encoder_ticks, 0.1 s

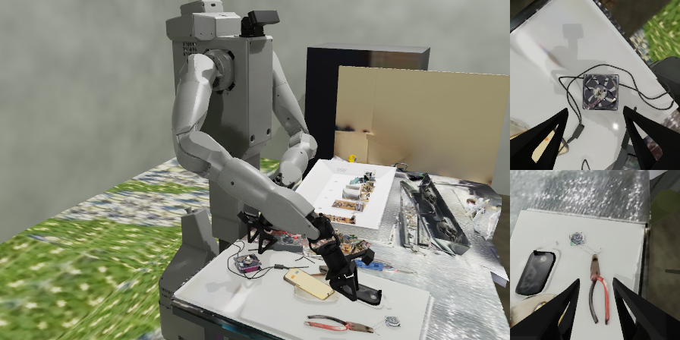R joints -51 -50 70 58 -66 -35 10, 747 -447 129, 52 13 -85, 25 -97 0, 51. L joints 35 -2 -78 -75 -23 32 66, 335 -330 93, -21 -37 -91, -84 55 -3, 85. Torso joints -229. Base. Head 0 68. Camera 1116 -1491 888, -53 78 -34, 83 56 0
1470,1475,2846,2705,1300,1651,2160,51,2450,2027,1162,1197,1781,2416,2795,85,-229,0,0,2048,2048,2818

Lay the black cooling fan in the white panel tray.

1470,1475,2846,2705,1299,1651,2160,52,2429,2037,1159,1179,1768,2414,2753,87,-229,0,0,2048,2048,2817
